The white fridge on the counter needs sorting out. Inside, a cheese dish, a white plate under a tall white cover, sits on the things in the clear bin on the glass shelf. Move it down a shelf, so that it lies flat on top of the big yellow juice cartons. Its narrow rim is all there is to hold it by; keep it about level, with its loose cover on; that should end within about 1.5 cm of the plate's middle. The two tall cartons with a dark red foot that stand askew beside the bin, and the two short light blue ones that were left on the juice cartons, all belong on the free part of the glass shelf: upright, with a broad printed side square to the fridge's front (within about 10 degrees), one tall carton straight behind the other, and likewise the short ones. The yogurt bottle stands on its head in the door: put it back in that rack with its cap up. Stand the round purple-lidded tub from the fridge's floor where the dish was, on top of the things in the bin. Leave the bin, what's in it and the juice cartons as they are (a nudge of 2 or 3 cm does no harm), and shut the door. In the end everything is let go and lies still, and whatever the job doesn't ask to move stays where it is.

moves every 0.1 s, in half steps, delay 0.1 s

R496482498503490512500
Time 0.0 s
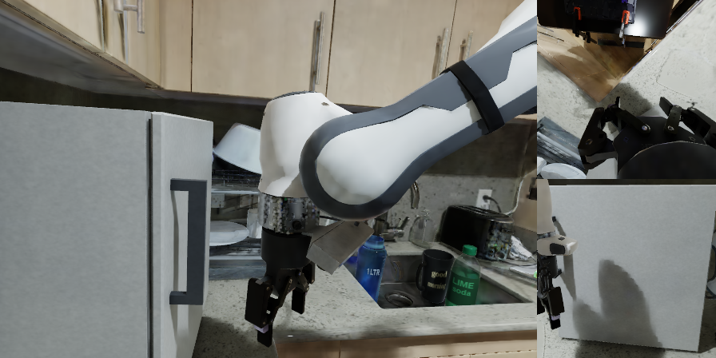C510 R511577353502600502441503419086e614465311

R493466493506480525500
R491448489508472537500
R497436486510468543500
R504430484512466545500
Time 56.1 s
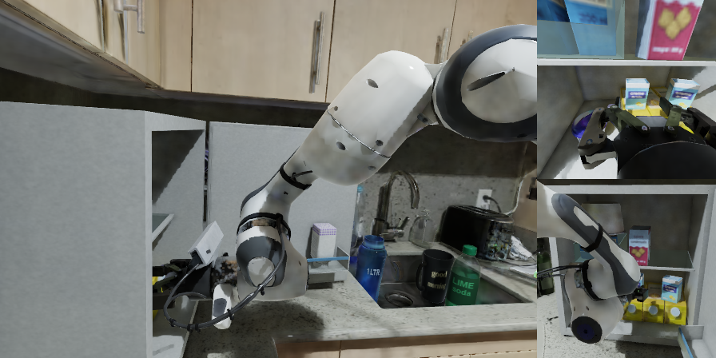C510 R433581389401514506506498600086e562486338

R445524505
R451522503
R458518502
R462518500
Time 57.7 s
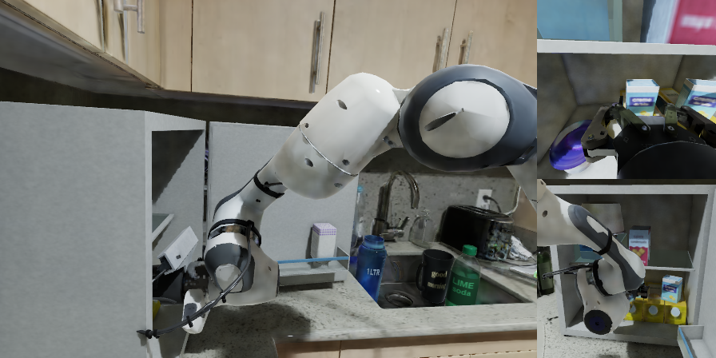C510 R422585390401514506506499600063e555493341

R500498498500500500460
R502498498500500500460
R502498498500500500460
R502498498500500500460
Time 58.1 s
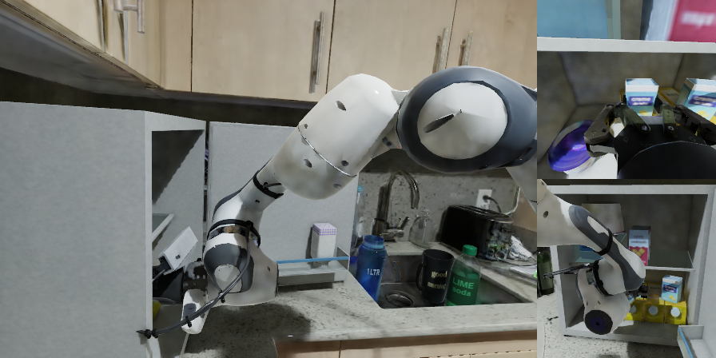C510 R421585390401514506506500600060e555493341

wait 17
R518478502
R534460503500498500490
R561460510
R585464515500494502490
R603474518500492502490
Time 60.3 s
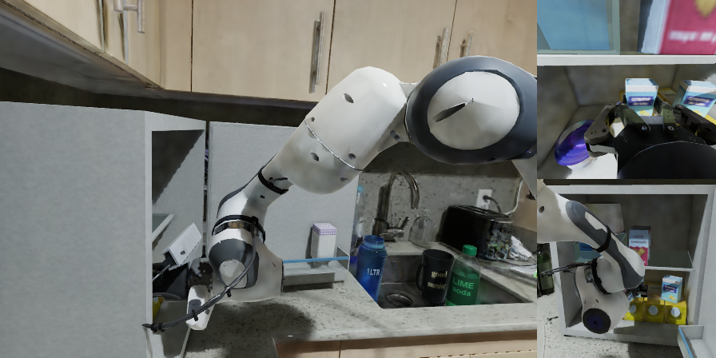C510 R427582391401515507507500600060e558490341

R585478511500492504490
R588480507500492504490
R588480503500490504490
R596478504500490504490
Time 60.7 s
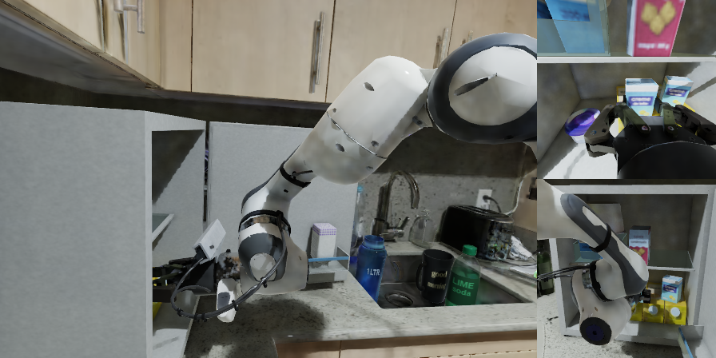C510 R439582394401516506506500600060e565484341

R580478504500490504490
R582470508499492506490
R583462510499490506490
R591458515499490506490
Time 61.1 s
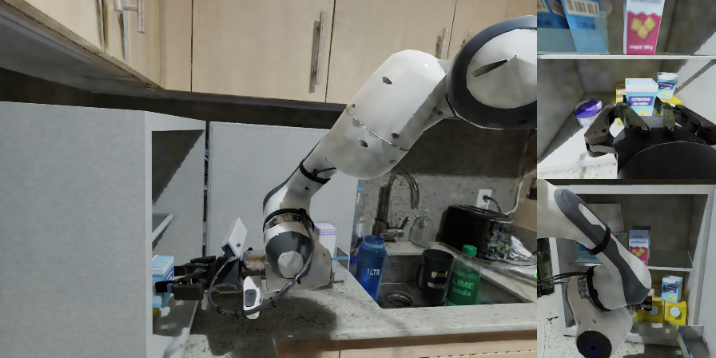C510 R451581397401516504504499600060e571480342

R573460513499490506490
R563430528499490506490
R552400543499488506490
R534368560499488506490
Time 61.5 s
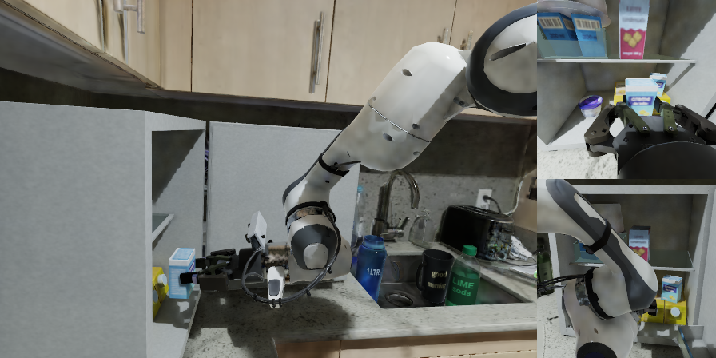C510 R461575401401516501501499600060e578476341

R521348570499490506490
R506342577500490504490
R494348580500490502490
R480360580500490498490
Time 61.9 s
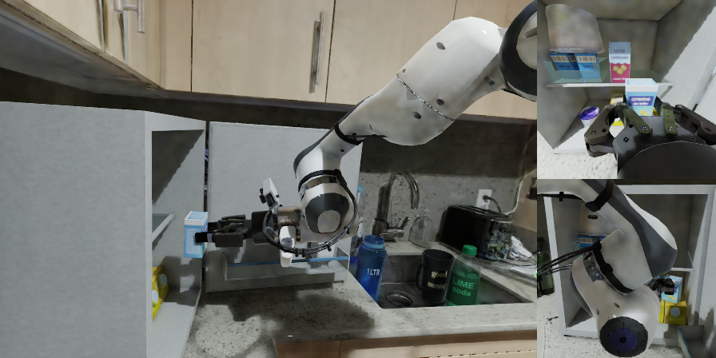C510 R464553412401513497497500600060e586473340

R468370583500492498490
R439418562500494496490
R417462544500494496490
R409502527500494496490
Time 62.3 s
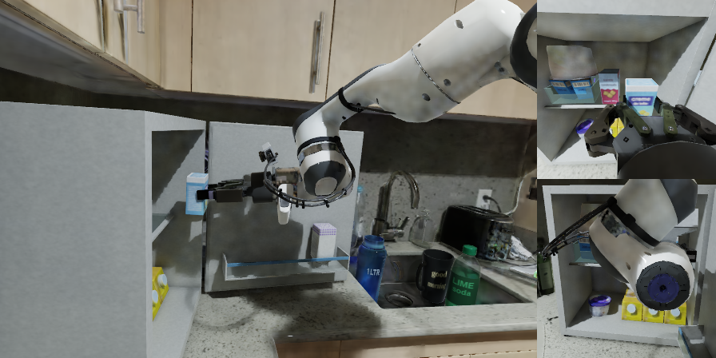C510 R460535420401512496496500600060e587472340

R396532516501494494490
R390544513500496496490
R394540514
R418526516
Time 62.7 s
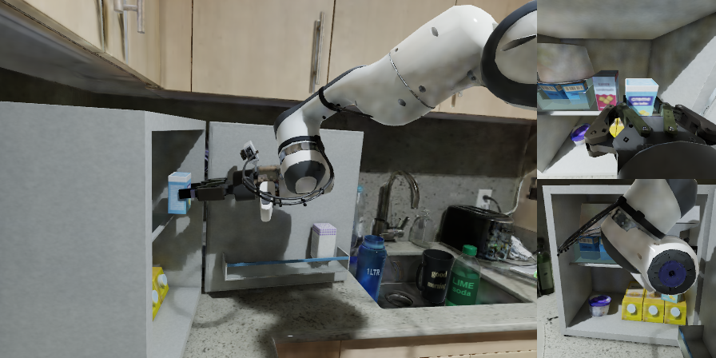C510 R448540419401514494494500600060e580476343

R428520519
R438516520
R440514518e461534526
R444514515e463532526
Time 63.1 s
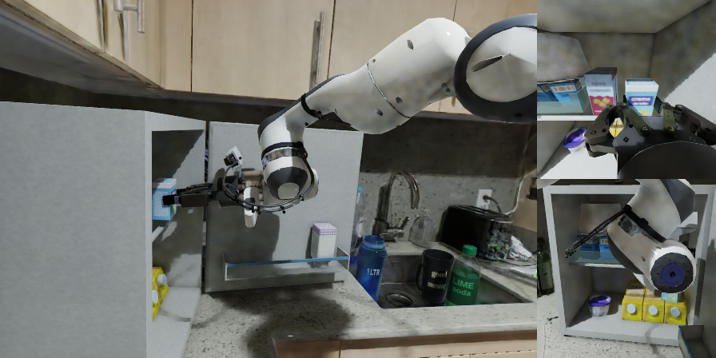C510 R441543420401514494494500600060e574479345

R448512515
R456510520
R464512522
R470514521
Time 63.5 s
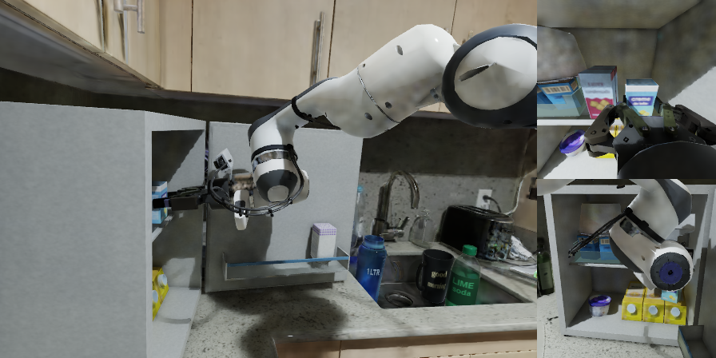C510 R437545419401515493493500600060e572481346

R474518520
R476518520
R478512518
R478506518
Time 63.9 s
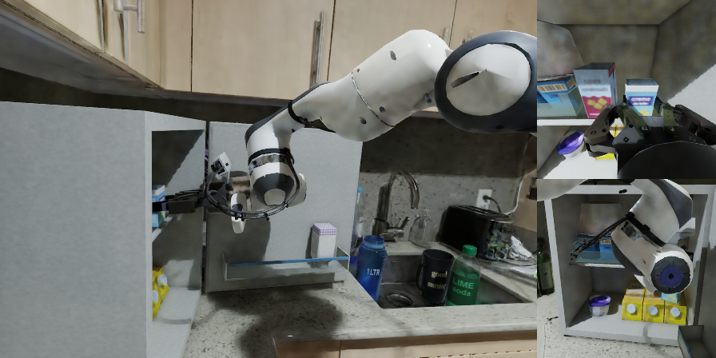C510 R436547419401515494494501600060e570482347

R480502518
R482500516
R482500516504498502520
R482500516504498502520
